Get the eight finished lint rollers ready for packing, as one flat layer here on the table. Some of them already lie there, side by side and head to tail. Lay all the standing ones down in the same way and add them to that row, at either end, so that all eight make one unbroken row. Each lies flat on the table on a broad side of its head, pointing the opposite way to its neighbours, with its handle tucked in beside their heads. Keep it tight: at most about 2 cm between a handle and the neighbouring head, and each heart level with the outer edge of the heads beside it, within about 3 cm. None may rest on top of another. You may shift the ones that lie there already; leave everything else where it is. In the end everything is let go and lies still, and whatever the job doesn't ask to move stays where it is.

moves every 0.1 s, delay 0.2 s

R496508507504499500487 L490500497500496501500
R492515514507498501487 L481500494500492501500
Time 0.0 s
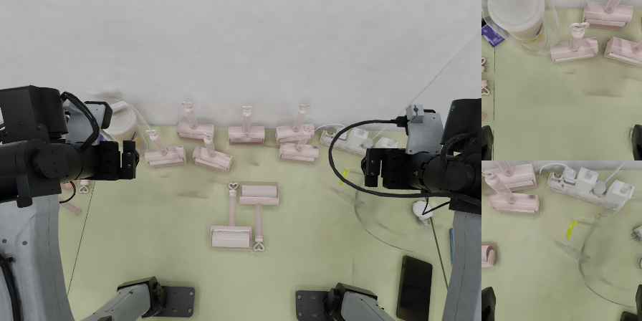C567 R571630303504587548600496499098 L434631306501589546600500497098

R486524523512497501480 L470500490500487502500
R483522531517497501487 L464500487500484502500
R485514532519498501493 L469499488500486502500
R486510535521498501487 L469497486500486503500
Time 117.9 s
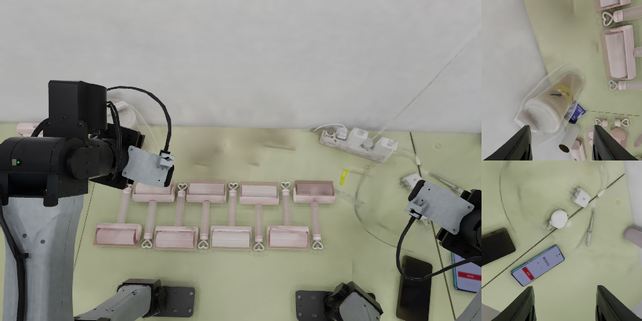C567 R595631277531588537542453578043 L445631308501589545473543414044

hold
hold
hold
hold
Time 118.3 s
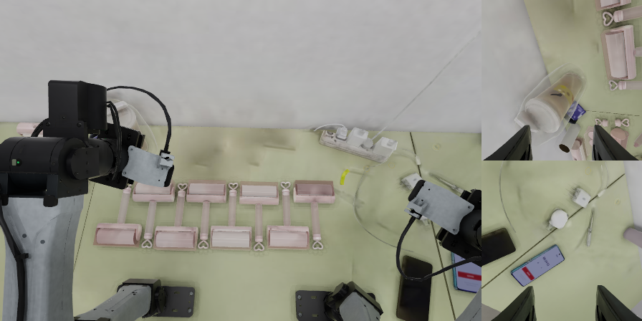C567 R595631277531588537542453578043 L445631308501589545473544414044

done
